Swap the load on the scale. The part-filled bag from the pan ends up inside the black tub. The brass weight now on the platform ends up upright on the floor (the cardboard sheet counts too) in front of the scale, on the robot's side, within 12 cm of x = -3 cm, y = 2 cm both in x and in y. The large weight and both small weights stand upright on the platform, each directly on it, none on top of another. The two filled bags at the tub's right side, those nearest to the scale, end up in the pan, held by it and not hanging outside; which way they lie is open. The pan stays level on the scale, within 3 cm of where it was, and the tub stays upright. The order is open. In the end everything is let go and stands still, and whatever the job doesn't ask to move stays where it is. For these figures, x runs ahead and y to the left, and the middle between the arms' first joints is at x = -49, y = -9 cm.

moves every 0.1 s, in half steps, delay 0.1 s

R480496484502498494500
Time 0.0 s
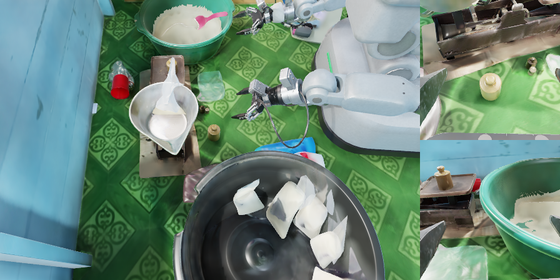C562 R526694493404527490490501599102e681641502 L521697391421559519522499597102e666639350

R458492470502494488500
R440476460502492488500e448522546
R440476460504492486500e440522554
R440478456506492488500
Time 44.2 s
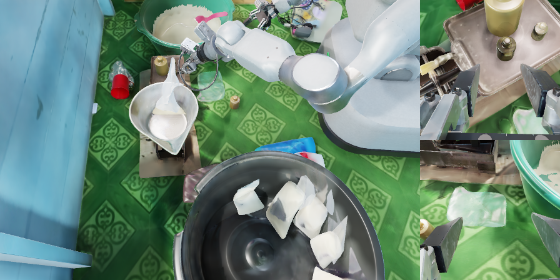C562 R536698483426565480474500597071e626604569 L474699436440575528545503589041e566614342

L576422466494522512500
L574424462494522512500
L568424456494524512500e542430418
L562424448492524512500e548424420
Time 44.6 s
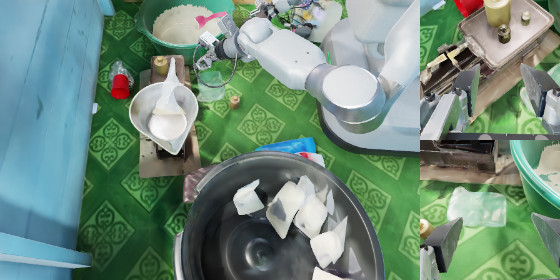C562 R536698483426565480474500597071e626604569 L488684427439572533557512581041e574604325

L546432440492522514500
L538442442494522512500
L526454442494518510500
L516458446494516510500
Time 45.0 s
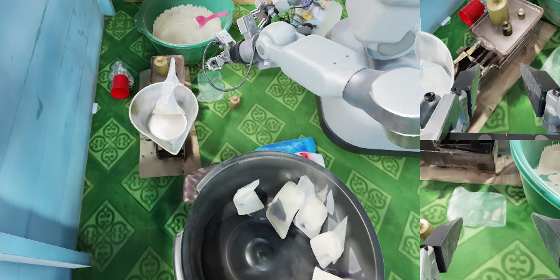C562 R536698483426565480474500597071e626604569 L496671414438568539568522570041e586590310

L510466446494514510500
L504468442494514510500
L500472440494514510500
L496472438494514510500
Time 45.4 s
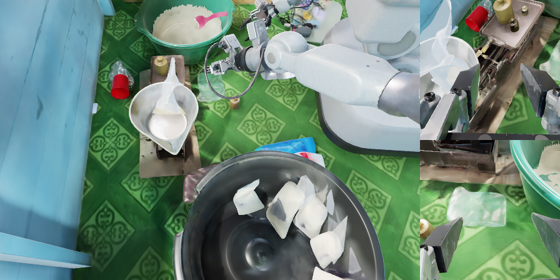C562 R536698483426565480474500597071e626604569 L499663403438565544574530561041e597581303

L494474436494514508500
L492472434492512508500
L486474434492512510500
L484474436494514512500
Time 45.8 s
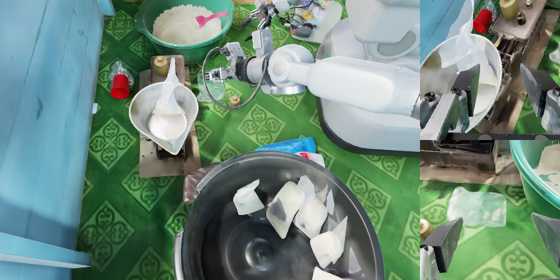C562 R536698483426565480474500597071e626604569 L498657390439563548578538549041e607575299

L486484458496506506500
L474490468496506506517
L468490476496512508517
L464490466494508506512
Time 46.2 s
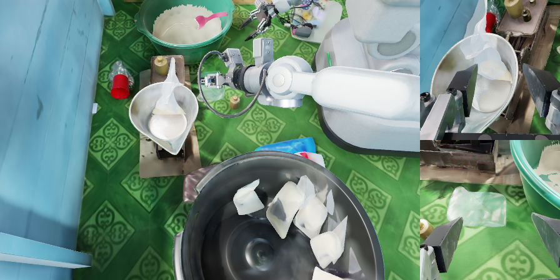C562 R536698483426565480474500597071e626604569 L495655384440561551580543543050e610573298

L478494480
L478496494500502504528
L478500500500504504527
L478504496498504502519
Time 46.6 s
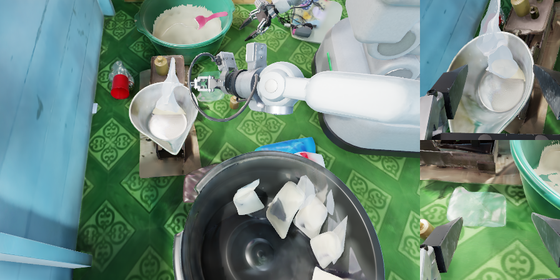C562 R536698483426565480474500597071e626604569 L490654381440560552580546539072e609574299

L480502496498502502505
L480498496
L482498498498502502500
L482498498
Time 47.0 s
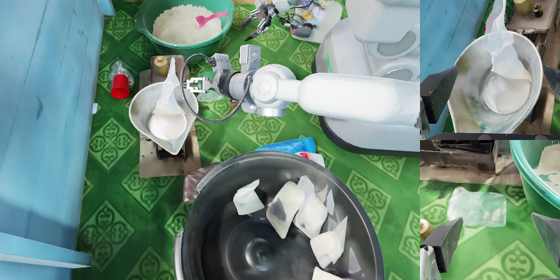C562 R536698483426565480474500597071e626604569 L487654380440560552580547537084e606575299

L484498498498502502500
L490500498
L494500498
hold
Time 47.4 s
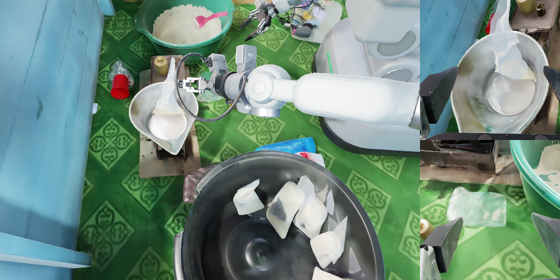C562 R536698483426565480474500597071e626604569 L485654380440560553580548536084e604575300

hold
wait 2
L486514516
L472530532
L468544540
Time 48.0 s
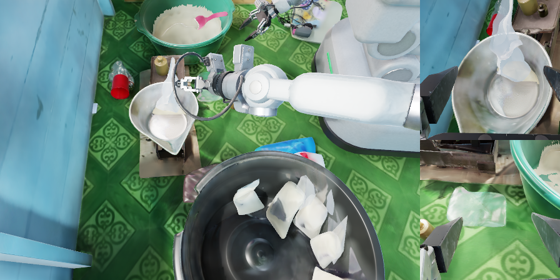C562 R536698483426565480474500597071e626604569 L483655382440560553580549536084e602576301

L468548534
L482530518
L484526514500498500493
L478528518500498500493
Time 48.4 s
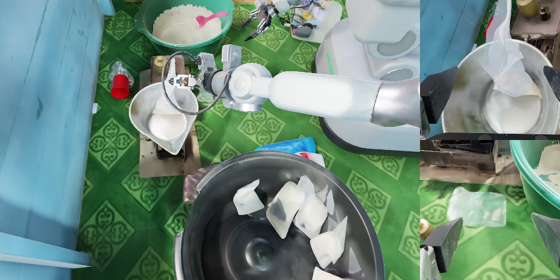C562 R536698483426565480474500597071e626604569 L477662389440560553580549536083e593581304

L482532524500500498495
L488518510
L490516506
L490516508
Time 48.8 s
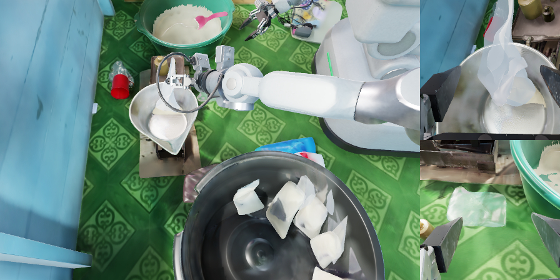C562 R536698483426565480474500597071e626604569 L474666393440560553580549536078e588583307

L492518510
L492514506
L492514506
L492514506
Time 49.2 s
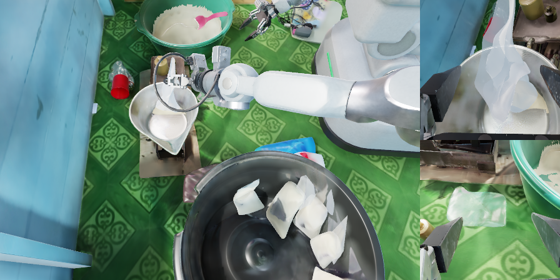C562 R536698483426565480474500597071e626604569 L472668395440560553580549536078e586585309

L494514506
L494512506
L498508502500498500460
L500506500500498500460
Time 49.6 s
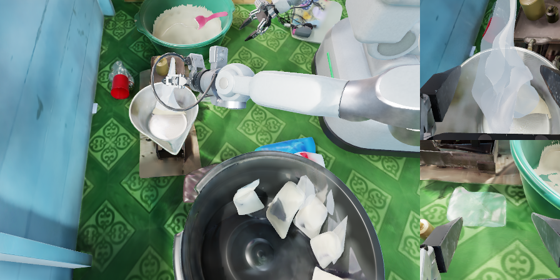C562 R536698483426565480474500597071e626604569 L470670397440560553580549536073e584586310

L502504498500500498460
L502504500500500498460
L500502500500498500463
L500500500500498500476
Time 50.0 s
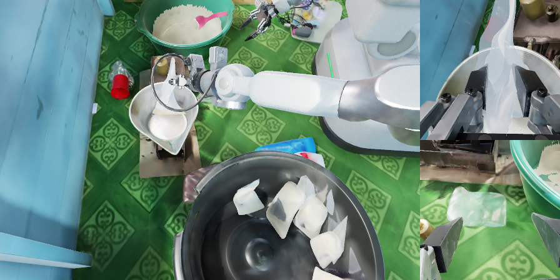C562 R536698483426565480474500597071e626604569 L470670396440560552580549536018e584586310

L504502502500500500489
L502502500500500500490
L502502500500500500490
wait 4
L500468492
L500434486
L492394480
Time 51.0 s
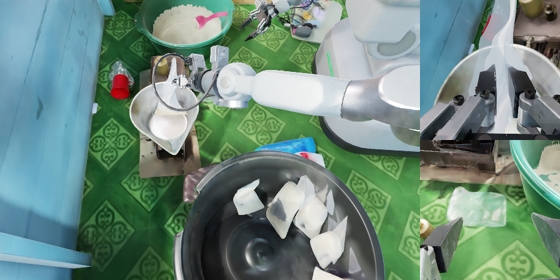C562 R536698483426565480474500597071e626604569 L471668395440561552580548536011e585585309

L488372482
L494378470
L502392458
L512428446502492502490e554486476
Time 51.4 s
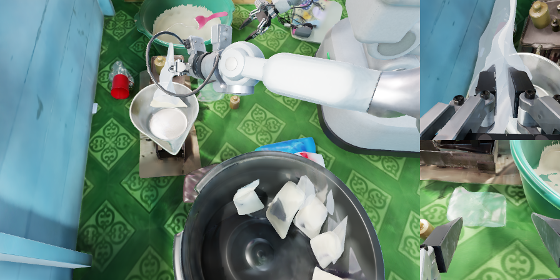C562 R536698483426565480474500597071e626604569 L472648389440561552580548536011e592578304

L516454442502484502490e558492478
L526482444500484502490
L528490442500486502490
L528494442502488500490
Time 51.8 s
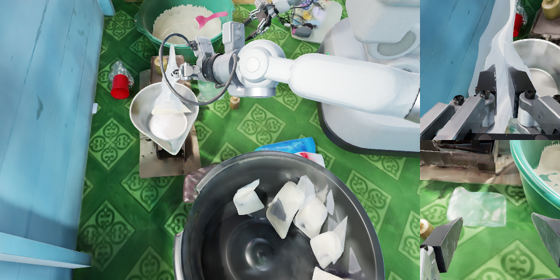C562 R536698483426565480474500597071e626604569 L476641376435560546576548544011e604575300

L528494440500488502490
L528494438500486502490
L528496440500486500490
L526496440500488502490
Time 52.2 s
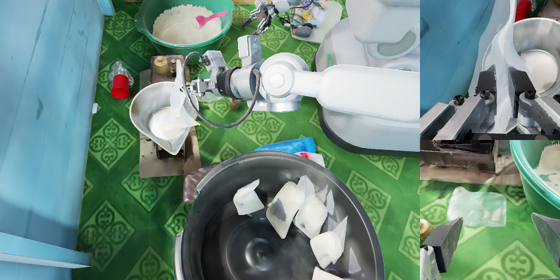C562 R536698483426565480474500597071e626604569 L482641363431561539571548551011e615571297

L526496438500488502490
L528498436500486500490
L528498438500486500490
L528496440500488502490
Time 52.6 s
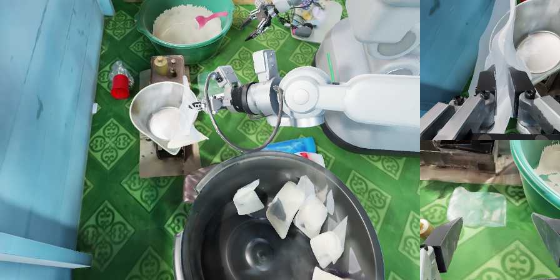C562 R536698483426565480474500597071e626604569 L489641348427561532566548558011e626567296

L526496438500488502490
L526498436500486502490
L526498438500486502490
L528498438500486500490
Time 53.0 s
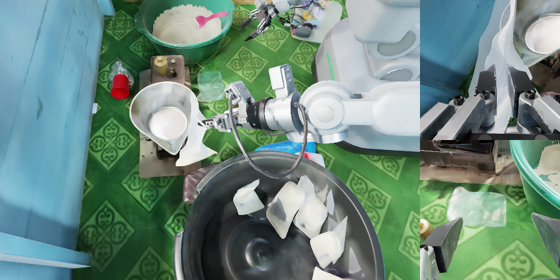C562 R536698483426565480474500597071e626604569 L495641335424560525559548564011e635563297

L528496436500486500490e534468506
L526496436500486502490e530466508
L528498436500488502490
L526496436500488502490
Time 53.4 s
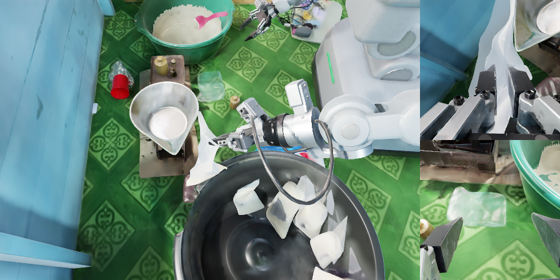C562 R536698483426565480474500597071e626604569 L501642324422560519554548569011e641558298

L526498430500484500490
L526498430500484500490
L526498432498486502490
L526496430498486502490
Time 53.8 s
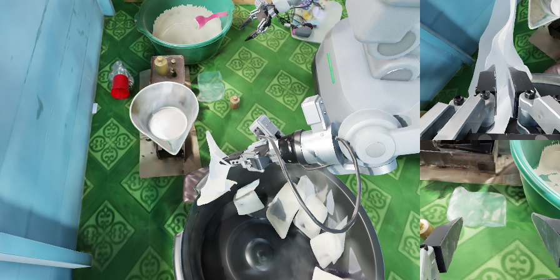C562 R536698483426565480474500597071e626604569 L507642311421560511547548574011e647554300

L528498432500486500490
L528496430500486502490
L528498430500486502490
L528500430498484500490e510478508
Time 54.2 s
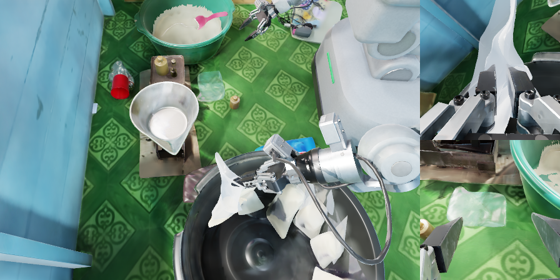C562 R536698483426565480474500597071e626604569 L514642297420560503539548579011e652551302

L526502430498484500490e506478508
L526508432498486500490
L526514432500484502490
L526528436500484502490
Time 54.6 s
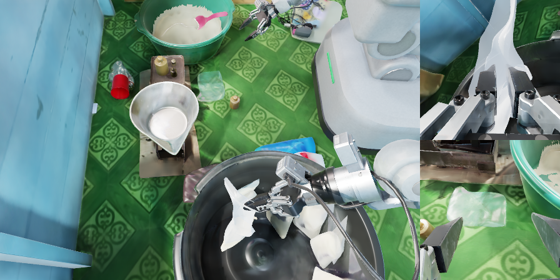C562 R536698483426565480474500597071e626604569 L520645284420560494530548583011e653549303

L524538442498486500490
L518548454498492500490
L514554462
L512562468
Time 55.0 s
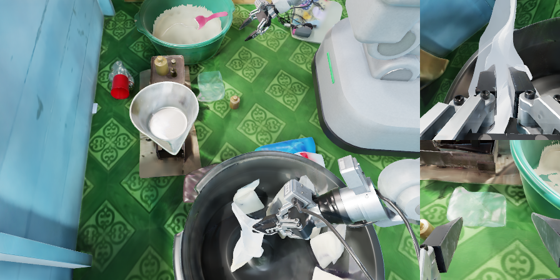C562 R536698483426565480474500597071e626604569 L524654275421560489525548584011e650550301

L508566472
L504568482
L504568486
L502568486
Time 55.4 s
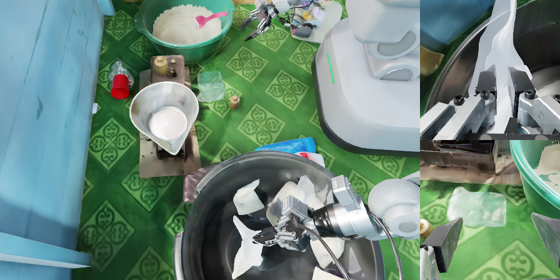C562 R536698483426565480474500597071e626604569 L525668272421560489525548584011e642555299

L502568486e442524490
L502568486e440526490
L504570488
L502568488
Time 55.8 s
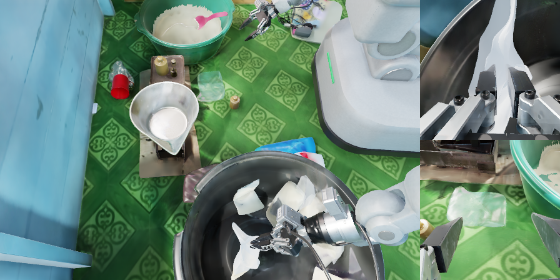C562 R536698483426565480474500597071e626604569 L526681271421560489525548584011e632560297

L502568486
L502568484
L502568484
L502538488
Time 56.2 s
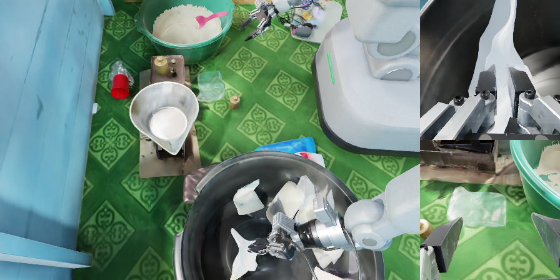C562 R536698483426565480474500597071e626604569 L526695270421560489525548584011e622568297

L500534488
L496536488
L498542494
L500520490
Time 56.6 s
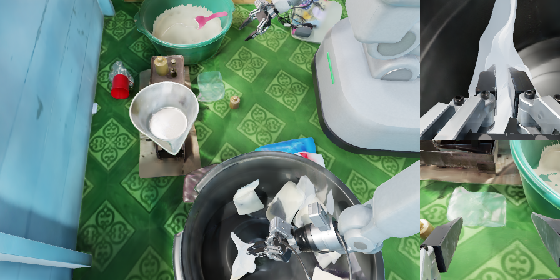C562 R536698483426565480474500597071e626604569 L527704270421560489525548584011e615575298

L498514488
L496516490
L496518496
L496514494
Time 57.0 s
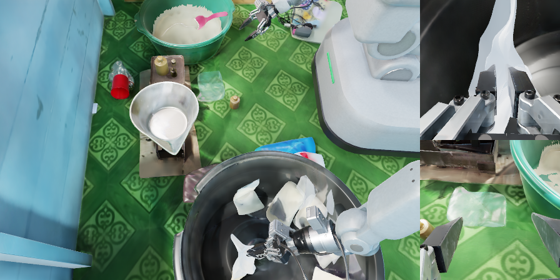C562 R536698483426565480474500597071e626604569 L527709269421561489525548584011e612579298

L496510492
L496510494
L496510492
L494510494e504518502
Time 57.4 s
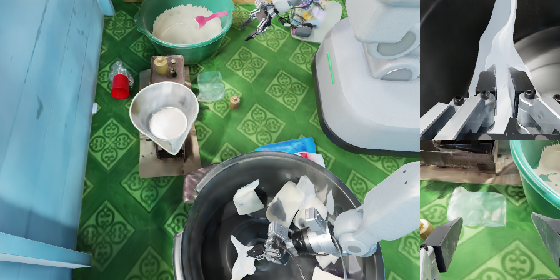C562 R536698483426565480474500597071e626604569 L527712269421561489525548584011e610582299

L494504494e508512500
L496500496
hold
hold
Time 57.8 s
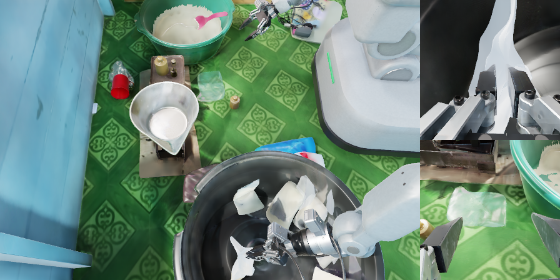C562 R536698483426565480474500597071e626604569 L527713268421560489525549584011e611583299

L498500498500500500540
L498500498500500500540
L498500498500500500540
L498500500500500500524
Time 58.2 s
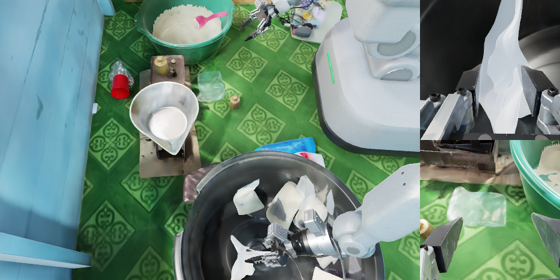C562 R536698483426565480474500597071e626604569 L527713268421560489525549584042e611584299

L498500500500500500511
hold
hold
hold
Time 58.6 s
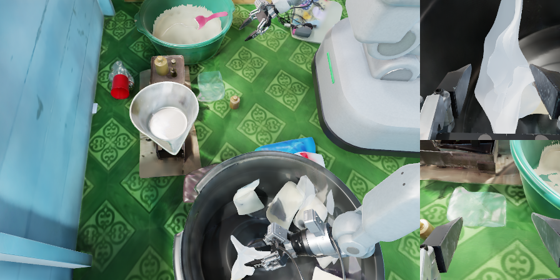C562 R536698483426565480474500597071e626604569 L527713268421560489525549584059e612582299

hold
L520470506500500500509
L540442512500500500509
L548434524502504496516
L544444542506512492511
L528460544510522486512
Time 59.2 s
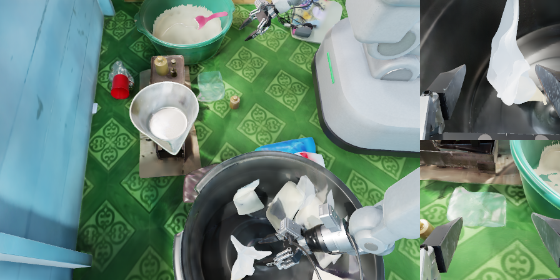C562 R536698483426565480474500597071e626604569 L535703271422562491529548583072e618572297

L518476538510528480507
L510480532508530480509
L510480530508530480506
L508482528508530480509
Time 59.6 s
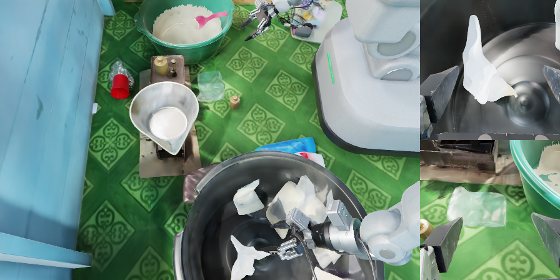C562 R536698483426565480474500597071e626604569 L540699280433573512552535578083e625564297

L506482528508530482506
L504486528508530482509
L504490528506530480506
L500492530506530480508
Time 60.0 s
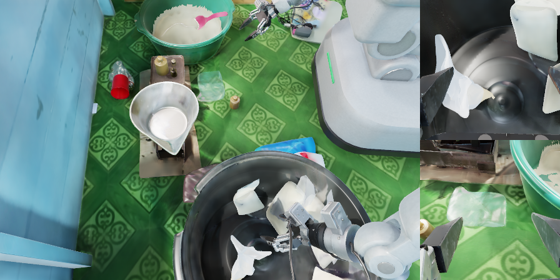C562 R536698483426565480474500597071e626604569 L543697288450581531573520565092e625564297

L498492532508530480506
L496498532508530480505
L492500532508530482500
L492504530508526482500
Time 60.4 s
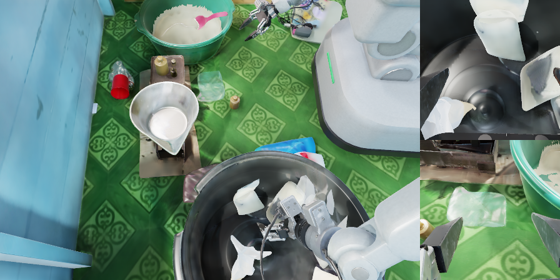C562 R536698483426565480474500597071e626604569 L544696297476585547590501544099e619571297

L490504522506522486500
L492506516504518490500
L494502506500510494500
L496504506500508494500
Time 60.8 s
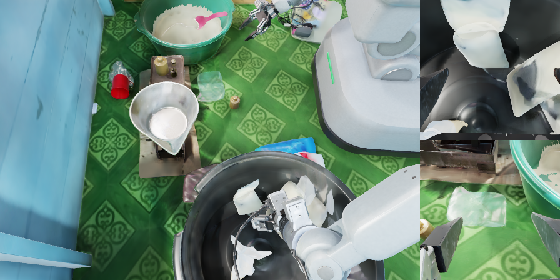C562 R536698483426565480474500597071e626604569 L543697302489585552594492533100e612577298

L498504510502510494500
L494506514502510494500
L496504508502510494500
L496504508502510494500
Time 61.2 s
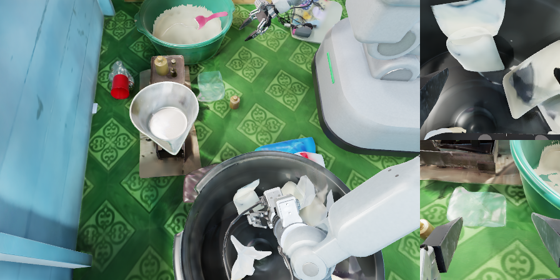C562 R536698483426565480474500597071e626604569 L543698305498584554596486525100e607580300

L496504506502508494500
hold
Le504508500
Le508506498
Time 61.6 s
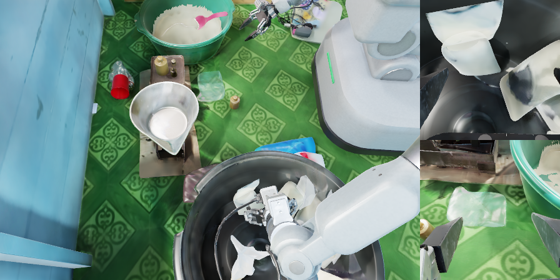C562 R536698483426565480474500597071e626604569 L542699306502583555596483521100e603583301

hold
L504502498
L504502498
hold
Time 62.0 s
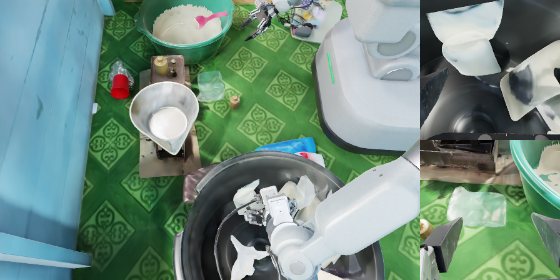C562 R536698483426565480474500597071e626604569 L542699306502583555596483521100e604584301

hold
hold
hold
L494520502502490502500
L488538504502480502500
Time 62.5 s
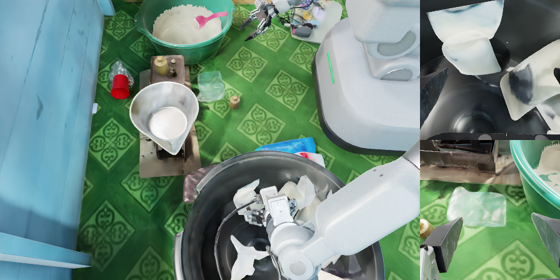C562 R536698483426565480474500597071e626604569 L542699306501583556596484523100e604584301

L490556504502474500500
L486560506504470500500
L488564506504468498500
L488564506504470500500
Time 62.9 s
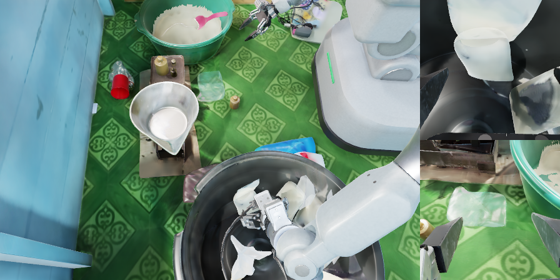C562 R536698483426565480474500597071e626604569 L537710307488582557590485541100e603589302

L490560512502480500500
L492558516502488498500
L488548524502494500500
L490542522
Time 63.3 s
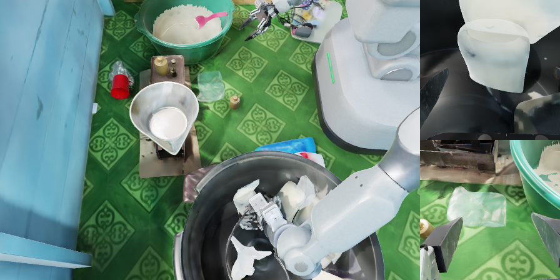C562 R536698483426565480474500597071e626604569 L535721310481580556584483552100e601596305

L492532518
L496518510
L498514508
L494516508
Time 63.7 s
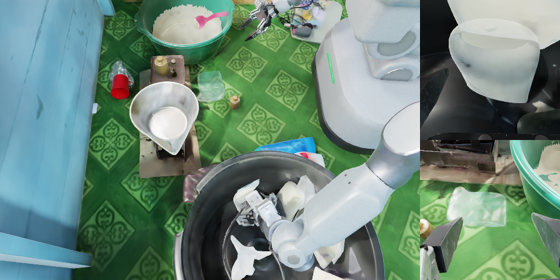C562 R536698483426565480474500597071e626604569 L533727314480581556583484553100e599601308

L496518514
L496514510
L498512506
L496512508
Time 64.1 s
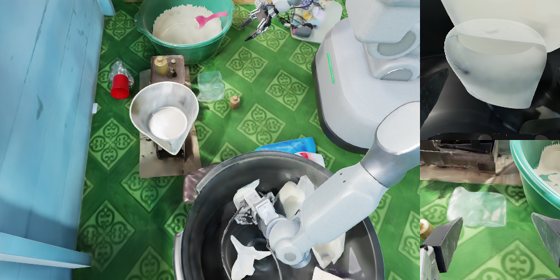C562 R536698483426565480474500597071e626604569 L533730315480581556583484553100e597603309

L496514510
L496510508
L500506504500500500460
L500502500500500500460
